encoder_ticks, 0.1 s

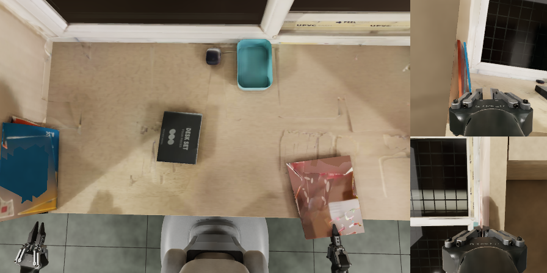R joints -123 71 37 71 100 -14 -74, 114 -383 19, 100 8 -1, -1 0 -100, 4. L joints 126 -77 -75 -73 -62 -31 73, 113 533 103, 100 -9 -5, -8 -98 16, 17. Camera 293 4 905, 12 4 -99, 2 -100 -4
649,2851,2472,2854,3182,1891,1206,4,3482,1176,1198,1218,1337,1695,2880,17

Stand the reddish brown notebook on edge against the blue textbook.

598,2848,2491,2939,3194,1893,1239,0,3510,1195,1229,1168,1338,1718,2883,25
